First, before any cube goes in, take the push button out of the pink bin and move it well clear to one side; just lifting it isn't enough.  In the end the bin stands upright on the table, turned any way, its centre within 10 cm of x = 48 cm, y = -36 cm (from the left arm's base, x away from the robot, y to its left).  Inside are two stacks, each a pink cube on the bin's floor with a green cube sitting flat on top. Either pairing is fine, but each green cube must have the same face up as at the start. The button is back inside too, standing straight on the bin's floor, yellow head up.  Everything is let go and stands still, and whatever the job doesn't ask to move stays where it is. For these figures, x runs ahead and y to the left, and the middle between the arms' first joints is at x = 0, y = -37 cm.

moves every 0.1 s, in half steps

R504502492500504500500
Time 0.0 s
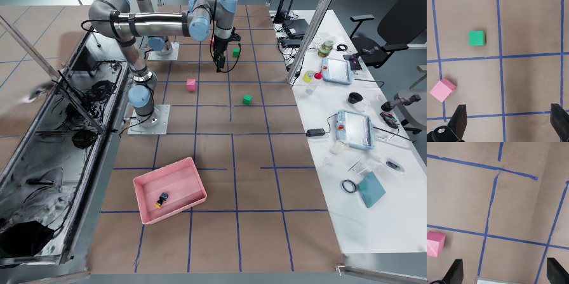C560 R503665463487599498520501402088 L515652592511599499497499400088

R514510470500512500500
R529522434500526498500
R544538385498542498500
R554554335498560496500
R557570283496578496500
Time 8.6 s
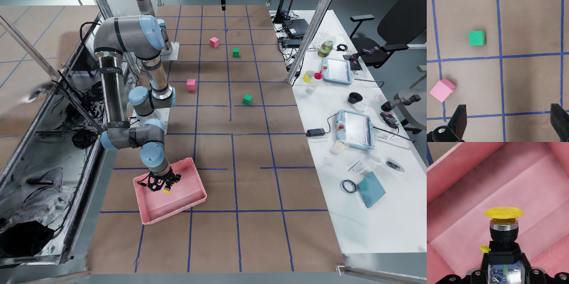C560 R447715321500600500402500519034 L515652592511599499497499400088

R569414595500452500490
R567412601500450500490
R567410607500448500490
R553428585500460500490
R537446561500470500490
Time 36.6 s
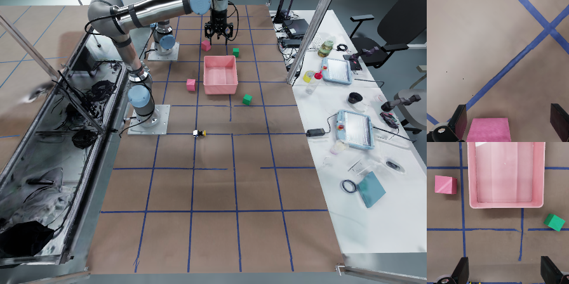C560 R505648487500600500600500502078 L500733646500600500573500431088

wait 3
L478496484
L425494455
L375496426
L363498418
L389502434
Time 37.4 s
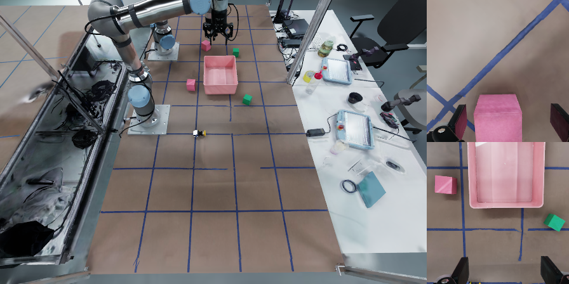C560 R505648487500600500600500502078 L488733640500600500573500431088

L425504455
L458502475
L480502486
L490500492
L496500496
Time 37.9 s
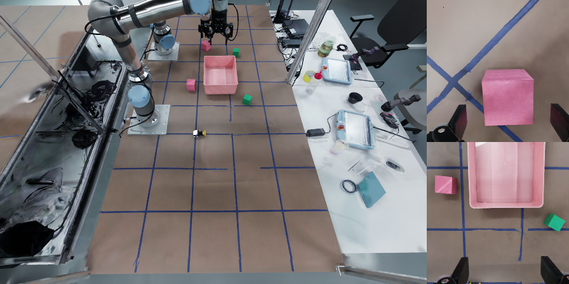C560 R505648487500600500600500502078 L481733635500600500573500431088

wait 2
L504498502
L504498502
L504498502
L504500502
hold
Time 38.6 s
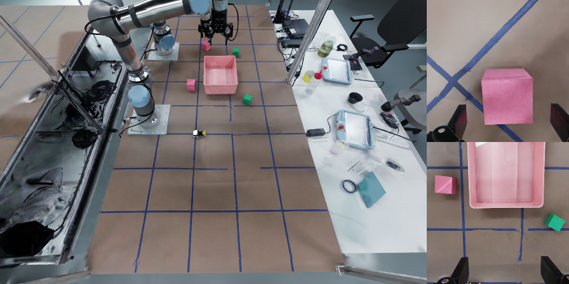C560 R505648487500600500600500502078 L481733635500600500573500431088

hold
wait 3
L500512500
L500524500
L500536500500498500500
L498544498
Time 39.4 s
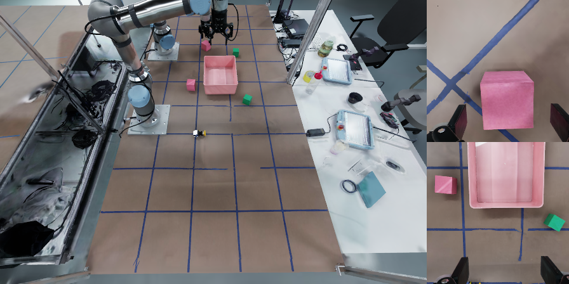C560 R505648487500600500600500502078 L482735635500600500573500431088

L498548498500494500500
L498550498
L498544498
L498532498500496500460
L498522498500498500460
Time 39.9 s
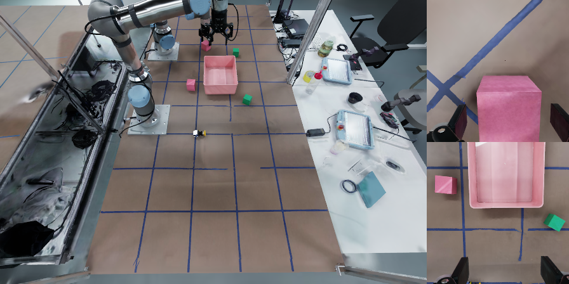C560 R505648487500600500600500502078 L482741635500600500574500433088

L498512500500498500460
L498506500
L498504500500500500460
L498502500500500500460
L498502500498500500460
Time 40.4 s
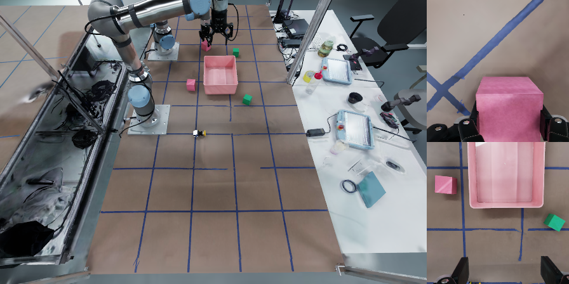C560 R505648487500600500600500502078 L482743635500600500575500434058

L498502500498500500460
L498500498498500500460
hold
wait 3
L498476500
L500450500
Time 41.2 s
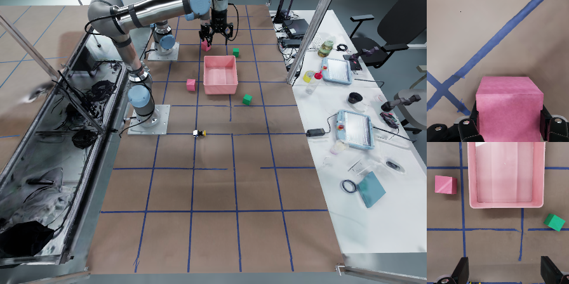C560 R505648487500600500600500502078 L481742635500600500575500434058

L512408484500510500490
L528370470500520500490
L545354441500536500490
L557348419500548500490
L547382429500540500490
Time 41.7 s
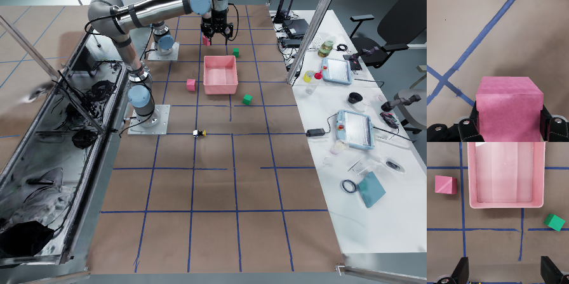C560 R505648487500600500600500502078 L486725629500600499566500425058

L553390413502546500490
L557396399502550500490
L560392379500556500490
L562388365500562500490
L546414391500550500490
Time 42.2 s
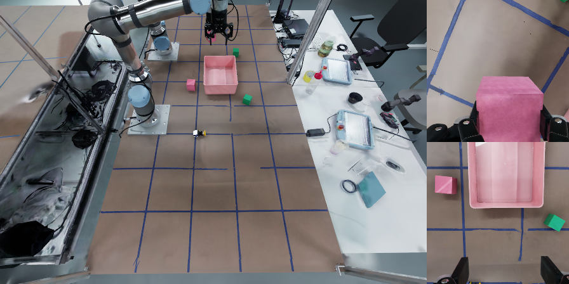C560 R505648487500600500600500502078 L494709614500600500544500410058

L542412385500550500490
L538408379500552500490
L536400365500558500490
L534392352500562500490
L524414384500550500490
